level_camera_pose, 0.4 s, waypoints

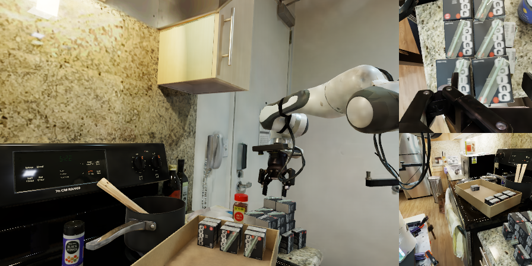R 293 220 915, -18 91 -36, -66 16 73, 78. Camera 325, 0 0 100, 100 -5 0
R573555479482591464434516573078

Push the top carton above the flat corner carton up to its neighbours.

R575557477481592465433514573078
